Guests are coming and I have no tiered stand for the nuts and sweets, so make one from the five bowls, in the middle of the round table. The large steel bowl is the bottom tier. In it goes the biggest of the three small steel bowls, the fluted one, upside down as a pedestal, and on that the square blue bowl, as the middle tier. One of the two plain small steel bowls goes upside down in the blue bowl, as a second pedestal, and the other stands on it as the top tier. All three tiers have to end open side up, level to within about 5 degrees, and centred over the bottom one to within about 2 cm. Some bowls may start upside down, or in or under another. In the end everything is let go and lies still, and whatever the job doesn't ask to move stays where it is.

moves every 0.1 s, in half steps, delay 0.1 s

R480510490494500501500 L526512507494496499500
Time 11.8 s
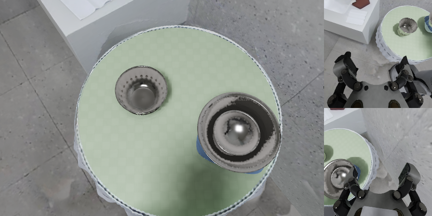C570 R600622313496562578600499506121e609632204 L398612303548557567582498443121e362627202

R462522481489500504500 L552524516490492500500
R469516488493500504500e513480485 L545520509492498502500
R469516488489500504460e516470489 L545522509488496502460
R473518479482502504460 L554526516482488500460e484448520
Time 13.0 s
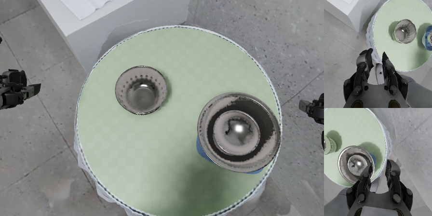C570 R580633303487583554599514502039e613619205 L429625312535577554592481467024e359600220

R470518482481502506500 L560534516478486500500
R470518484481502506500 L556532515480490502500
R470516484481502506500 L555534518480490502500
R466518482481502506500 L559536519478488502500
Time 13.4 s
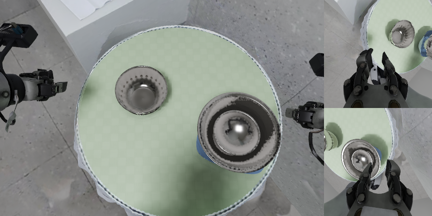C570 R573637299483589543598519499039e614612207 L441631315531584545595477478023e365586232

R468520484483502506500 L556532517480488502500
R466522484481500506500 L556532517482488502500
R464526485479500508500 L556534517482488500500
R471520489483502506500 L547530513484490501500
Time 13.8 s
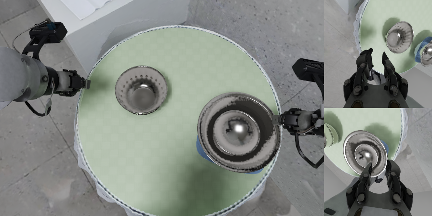C570 R566641295479593530597524495039e613607210 L453638319527590535596475491023e374577245

R476520491485502505500 L537528513486492501500
R478520492487500505500 L533524512488492500500
R480520494489500504500 L526522509490492500500
R487514495490502502500e497478507 L522516506494496499500e530482516
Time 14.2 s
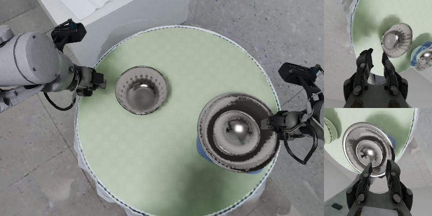C570 R561645293475595521596527492039e612605213 L460643321525593527597474499023e383575253

R489512496492502502500e497472505 L515514505494496501500e525480511
R496510501494500501500 L507512507496496503500
R496510501494500501500 L507512507496496501500
R496510499 L507514503
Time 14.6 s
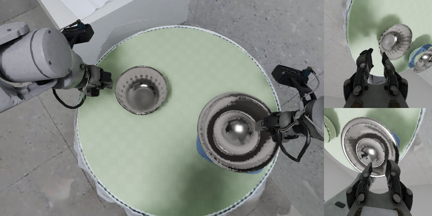C570 R559647293474595516596528490039e611602214 L463646322524594524597474503023e387572256

R493510497494500501500e498478502 L507510503498498500500e517484505
R493510497495500503500e498472500 L507508503496498501500e519480504
R500508502496502501500 L503508505
R500506500 L503506504498498500500
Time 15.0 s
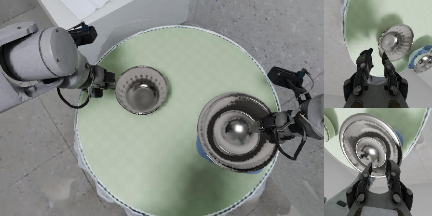C570 R558649292472595513595529489039e610599214 L464648322524594523597475505023e390571257

R498504500 L502506502
Re498486500 Le506492501
Re498486500 Le506492499
hold
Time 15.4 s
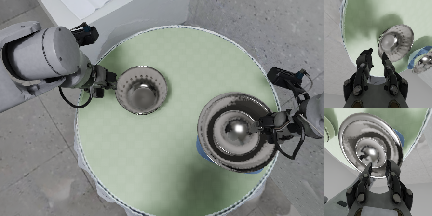C570 R557650292472595512595530488039e610598215 L465649322524595522597474506023e391570258

hold
hold
hold
hold
hold
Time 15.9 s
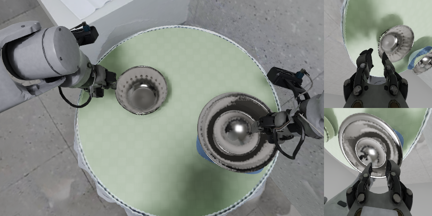C570 R557650292472595512595529488039e610597215 L465649322524595522597475506023e391570258

hold
R504520499
R508540500
R502550498
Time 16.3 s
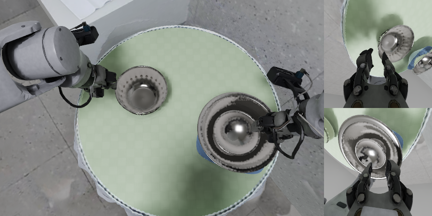C570 R558652293472595513595529489039e610598215 L465649322524595522597475506023e391570258

R491548498
R485540499e495496507
R483534497e494492509
R488526500
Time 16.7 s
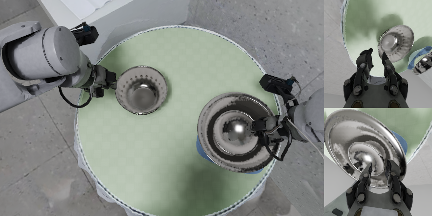C570 R556661293472595513595530488039e610600215 L465649322524595522597475506023e391570258

R486522501
R491514498498500500461
R495506497498500500461
R498502498500500500475
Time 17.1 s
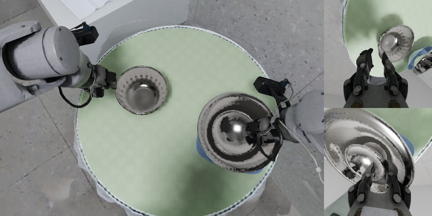C570 R554663293472595513595530488018e609600216 L465649322524595522597475506023e391570258

R502506498500500498489
R502506498498500498490
R504506497498500498490
R505494497
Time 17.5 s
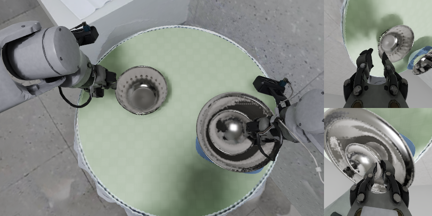C570 R554663294472595513595530489010e609600216 L465649322524595522597475506023e391570258

R507482496
R510472498500500500492
R510464500501500504494
R508456500503502516495
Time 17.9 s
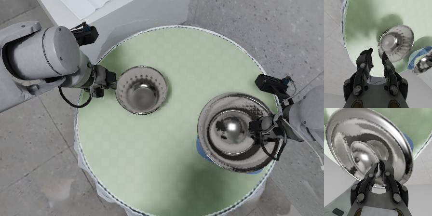C570 R554659293471595511595530489004e610598216 L465649322524595522597475506023e391570258

R504452501504502528500e514494471
R505452503505502536500e516500468
R507456505505504536500
R507456503506504538497
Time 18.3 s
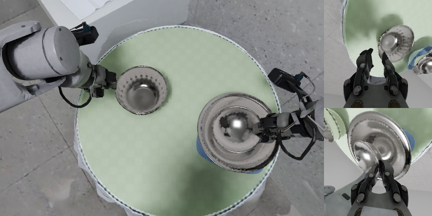C570 R554650293453587513587549490003e612598211 L465649322524595522597475506023e391570258

R505454503506502538497
R507474503502502522497
R506492501499502506497
hold
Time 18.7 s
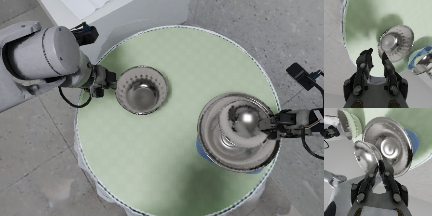C570 R554643293437576516576565491003e614600207 L465649322524595522597475506023e391570258

hold
hold
R473488495
R445480489
R449482488
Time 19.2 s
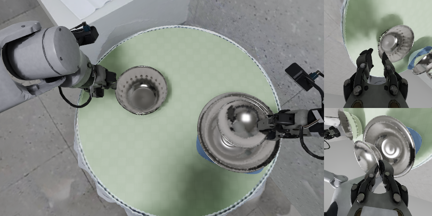C570 R552642293437576516575565489003e614600207 L465649322524595522597475506023e391570258

R448488486
R438492486
R425492482502498502497
R423500483
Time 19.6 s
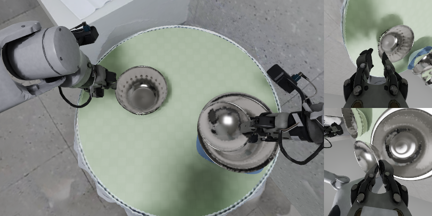C570 R540640290437575517575565489003e613600209 L465649322524595522597475506023e391570258

R425506480502496500497
R422508479
R448504484
R448508484502498500497
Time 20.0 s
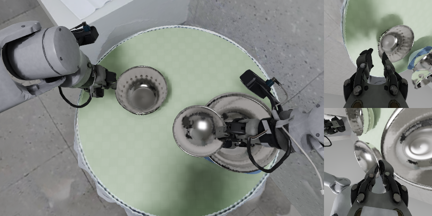C570 R526640287436575517575566491003e612600212 L465649322524595522597475506023e391570258

R438512486
R424514477
R450510484
R450514486502496500497
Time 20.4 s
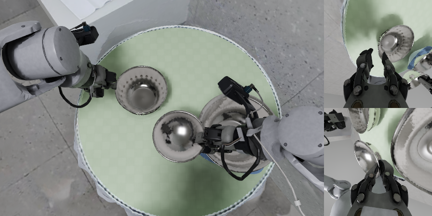C570 R515642285437575518575565491003e609602216 L465649322524595522597475506023e391570258

R440520487
R424524477
R450516484
R452522483502498500497
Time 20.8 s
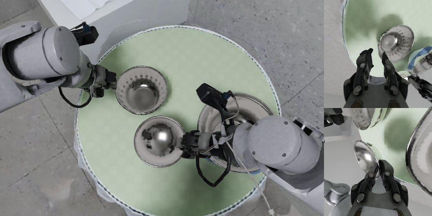C570 R504646283437575518575565492003e606604222 L465649322524595522597475506023e391570258

R444530487e479498529
R430536477e471498536
R456524484
R460530486
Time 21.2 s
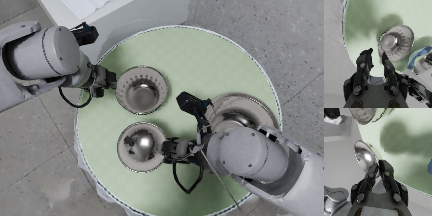C570 R494651281437575520575565492003e602605227 L465649322524595522597475506023e391570258

R454546487502498500497
R447552482e471508530
R458548482e476500523
R473542489
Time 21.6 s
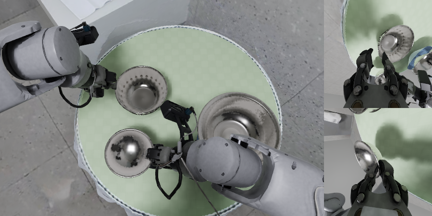C570 R486659279436575520575566493003e598608231 L465649322524595522597475506023e391570258

R482536493
R487528495
R491524498
R494522499e493490507
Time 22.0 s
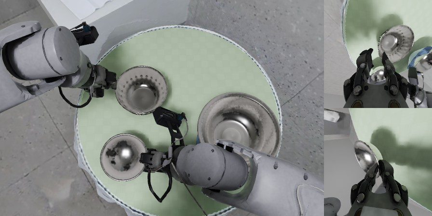C570 R482665278437575519575565494003e595609234 L465649322524595522597475506023e391570258

R498520498e495486505
R500516500
R498514500
R496516499
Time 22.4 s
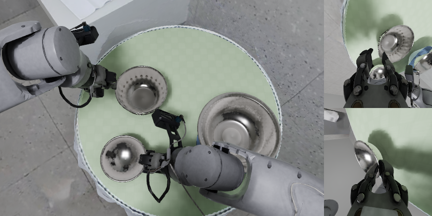C570 R482668278437575519575565494003e594608234 L465649322524595522597475506023e391570258

R498516498
R500510498
R500504500
hold
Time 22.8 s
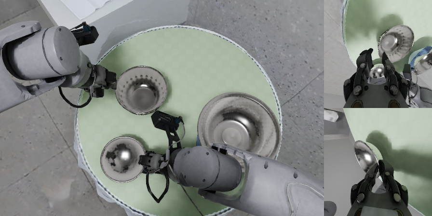C570 R481670277437575519575565494003e594609235 L465649322524595522597475506023e391570258

hold
R500502500502500500525
R500502500502500500525
R500502498500500500519
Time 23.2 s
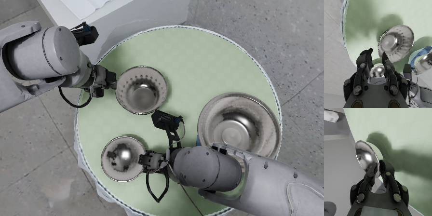C570 R481670278437575520575565494016e594609235 L465649322524595522597475506023e391570258

hold
hold
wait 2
R512486498
R523472493
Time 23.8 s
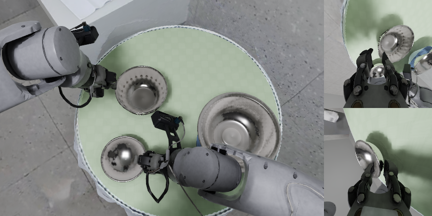C570 R481670277437575520575565494027e594609234 L465649322524595522597475506023e391570258

R540452494
R550436494
R561432500502504498500
R566432505504506497500
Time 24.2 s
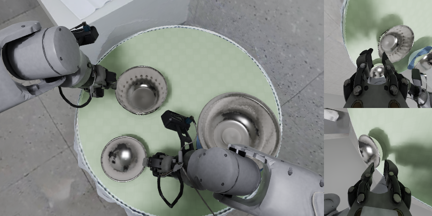C570 R489662275437575519576565493027e600604229 L465649322524595522597475506023e391570258

R569444509503506495495
R569454511503508495495e533460451
R570460513503508495500e529462449
R573466510501508496500
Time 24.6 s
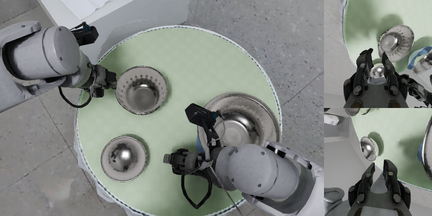C570 R502652276440577522577563491023e607597219 L465649322524595522597475506023e391570258

R576470511501508496500
R575472509501510494500
R553480508501508496500
R551482508502506498500
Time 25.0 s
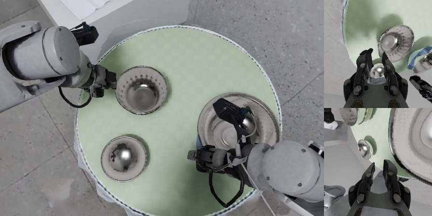C570 R516647277444579525579560487023e612594210 L465649322524595522597475506023e391570258

R562484506501506496500
R576478511501508496500e515486452
R553482510502508498500e509486465
R555484511501508496500
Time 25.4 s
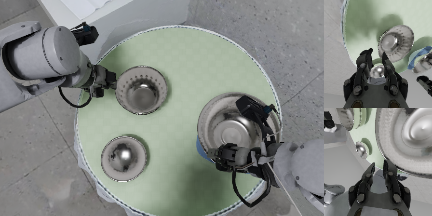C570 R527644277447580526580558485023e615593203 L465649322524595522597475506023e391570258

R567486509501506496500
R578484515501510496500
R553488512502508498500
R553490510502506498500
